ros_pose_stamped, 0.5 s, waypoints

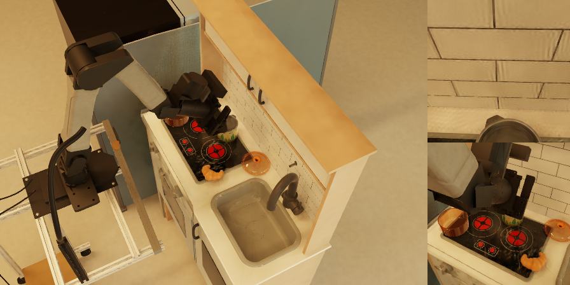R 435 17 75, 81 3 -58, 4 -100 0, 74. Camera 24 -766 1139, 27 54 -80, 89 -45 0
pose: {position: {x: 0.4353, y: 0.0170, z: 0.0747}, orientation: {x: -0.889, y: -0.018, z: -0.457, w: 0.009}}
gripper: {position: 0.0740}

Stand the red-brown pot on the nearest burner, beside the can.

pose: {position: {x: 0.3225, y: 0.0736, z: 0.0817}, orientation: {x: -0.934, y: -0.075, z: -0.349, w: 0.031}}
gripper: {position: 0.0255}
